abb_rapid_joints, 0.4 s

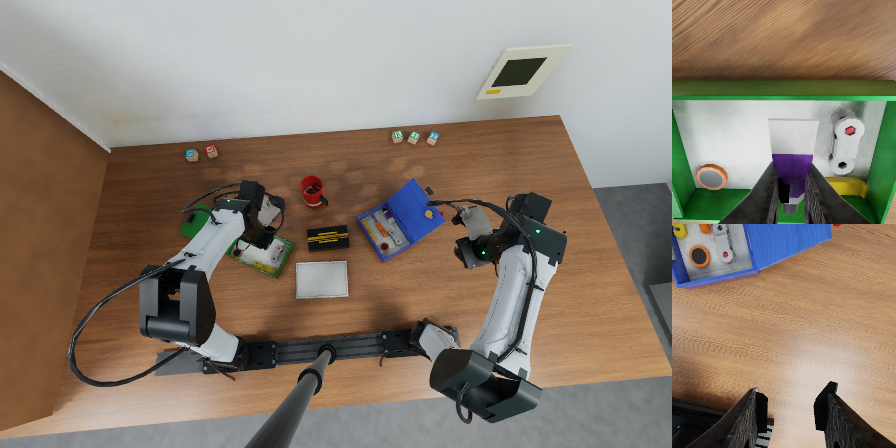R joints -34 74 71 -78 -9 -46, 210 -355 215, 21 4 -98, 21 -98 0, 38. L joints -12 103 69 -53 -1 17, 322 182 72, 3 1 -100, -49 -87 -2, 16. Camera 55 -27 896, 34 -2 -94, -8 -100 -1
T_ROB_R: MoveAbsJ [-33.7,74.2,71.1,-78.0,-9.0,-45.7], vmax, fine, tool0;
T_ROB_R: g_MoveTo 38.5;
T_ROB_L: MoveAbsJ [-12.2,103.4,68.9,-52.7,-1.1,17.2], vmax, fine, tool0;
T_ROB_L: g_MoveTo 15.9;

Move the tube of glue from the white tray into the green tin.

T_ROB_R: g_MoveTo 38.3;
T_ROB_L: MoveAbsJ [-11.9,103.9,66.8,-51.9,-0.9,16.4], vmax, fine, tool0;
T_ROB_L: g_MoveTo 13.8;
